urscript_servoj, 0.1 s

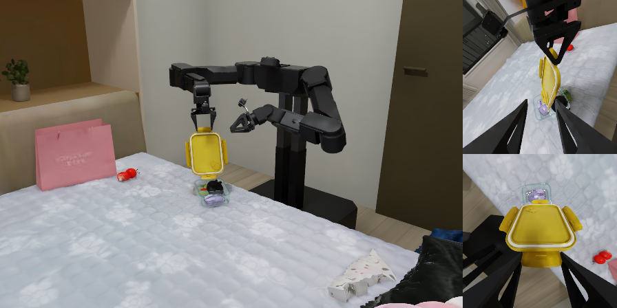R joints -90 36 92 -105 -91 -18 73, 446 -87 282, 15 21 -97, 79 -62 -1, 62. L joints 58 -39 -82 132 23 29 -55, 387 31 288, 74 -55 -40, -67 -55 -49, 45. Camera 1700 1211 818, -70 -63 -34, -67 74 0
servoj([-1.5761, 0.6265, 1.5994, -1.8392, -1.5848, -0.3105, 1.2793]) # right
rq_move(97) # right
servoj([1.0046, -0.6772, -1.4311, 2.3036, 0.4095, 0.5026, -0.9622]) # left
rq_move(140) # left

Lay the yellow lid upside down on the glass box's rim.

servoj([-1.5815, 0.6164, 1.6021, -1.8274, -1.5842, -0.3139, 1.2875]) # right
rq_move(202) # right
servoj([1.0077, -0.6700, -1.4274, 2.3020, 0.4063, 0.5051, -0.9613]) # left
rq_move(139) # left
